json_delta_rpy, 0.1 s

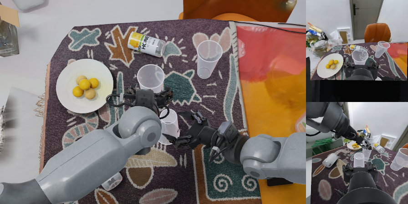R 496 -63 103, 53 63 -57, 76 -65 0, 80. L 610 -12 137, 73 -14 -67, -18 -98 1, 88. Camera 114 26 1143, 40 -4 -91, -9 -100 0

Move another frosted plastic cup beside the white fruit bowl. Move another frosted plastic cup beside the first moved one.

{"right": {"position": {"x": 0.4, "y": 1.6, "z": -0.9}, "rotation": {"roll": 0.0, "pitch": 0.1, "yaw": -0.1}, "grip": 0.81}, "left": {"position": {"x": 1.1, "y": 0.2, "z": -1.2}, "rotation": {"roll": -0.1, "pitch": 0.0, "yaw": -0.1}, "grip": 0.90}}
